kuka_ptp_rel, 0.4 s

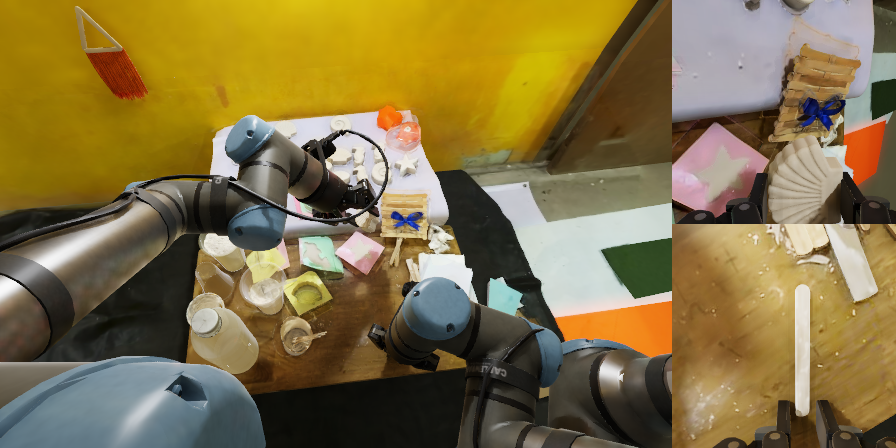R joints -27 -82 -152 -35 91 97, 240 -102 13, 0 0 -100, -56 -83 0, 21. L joints -96 -106 -113 -48 51 -7, 500 -69 134, 0 -64 -77, 0 -77 64, 48. Camera 128 33 732, 52 -6 -85, -11 -99 0

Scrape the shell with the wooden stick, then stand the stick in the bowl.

R: PTP_REL {A1 0.01, A2 1.10, A3 0.36, A4 -1.45, A5 0.01, A6 0.03}
R: GRIP(8.0)
L: GRIP(8.2)
